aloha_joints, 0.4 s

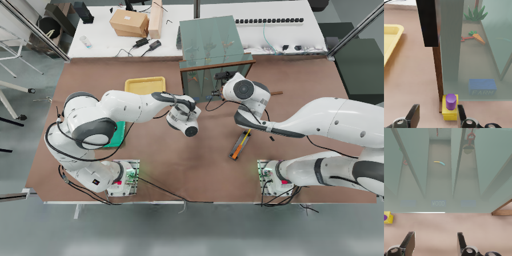R joints 18 -10 28 -134 -28 146 61, 434 -133 299, 50 6 -87, 12 -99 0, 52. L joints -32 26 -26 -122 87 128 -132, 444 80 106, 75 12 -65, 15 -99 -2, 47. Camera -33 28 1051, 32 1 -95, -1 -100 -2
[-0.561, 0.451, -0.449, -2.133, 1.512, 2.233, -2.304, 0.55, 0.311, -0.173, 0.495, -2.334, -0.496, 2.554, 1.073, 0.60]

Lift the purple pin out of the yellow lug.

[-0.571, 0.465, -0.446, -2.116, 1.542, 2.233, -2.332, 0.55, 0.311, -0.173, 0.495, -2.334, -0.496, 2.554, 1.073, 0.60]
